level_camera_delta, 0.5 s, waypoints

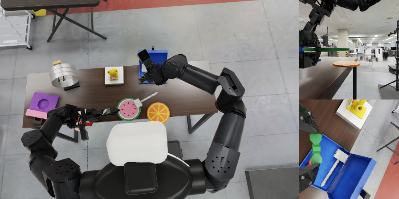R -27 1147 504, -22 89 40, 83 -4 56, 68. L -189 1178 302, 98 0 18, 0 100 -1, 7. Camera 1269, -1 95 30, 100 1 0

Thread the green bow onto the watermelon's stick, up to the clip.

R512449492494457494459 L500500500500500500493
